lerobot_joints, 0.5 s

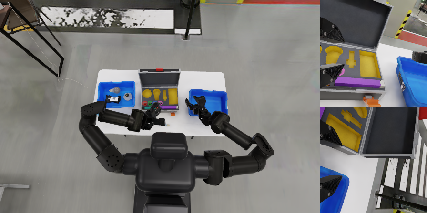R joints -26 -71 49 -127 -77 18 -31, 479 -186 190, 76 29 -57, 36 -93 0, 56. L joints -89 48 -114 -141 59 56 49, 407 51 193, 75 -36 -55, -63 -18 -75, 40. Camera 26 19 1330, 31 2 -95, 5 -100 0
{"right_j1.pos": -26.2, "right_j2.pos": -71.2, "right_j3.pos": 48.7, "right_j4.pos": -127.4, "right_j5.pos": -76.7, "right_j6.pos": 18.4, "right_j7.pos": -31.2, "right_grip.pos": 53, "left_j1.pos": -88.9, "left_j2.pos": 47.5, "left_j3.pos": -113.9, "left_j4.pos": -141.5, "left_j5.pos": 58.6, "left_j6.pos": 55.7, "left_j7.pos": 48.8, "left_grip.pos": 39}

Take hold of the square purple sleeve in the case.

{"right_j1.pos": -26.2, "right_j2.pos": -71.2, "right_j3.pos": 48.7, "right_j4.pos": -127.4, "right_j5.pos": -76.7, "right_j6.pos": 18.4, "right_j7.pos": -31.2, "right_grip.pos": 53, "left_j1.pos": -88.9, "left_j2.pos": 45.8, "left_j3.pos": -108.7, "left_j4.pos": -130.1, "left_j5.pos": 58.3, "left_j6.pos": 45.9, "left_j7.pos": 22.8, "left_grip.pos": 41}
